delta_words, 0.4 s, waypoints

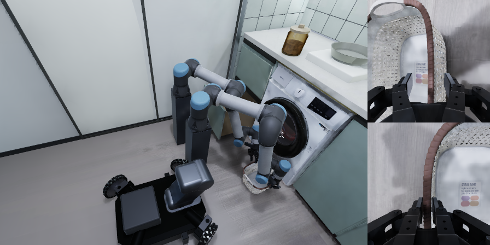R 679 1380 698, -3 100 0, -41 -1 91, 13. L 604 1362 920, -4 83 -56, -37 51 78, 46. Camera 1438, 0 70 71, 100 0 0

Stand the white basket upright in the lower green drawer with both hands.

R right 0 close 13 L left 5 down 20 near 14 tipaway 0 close 44
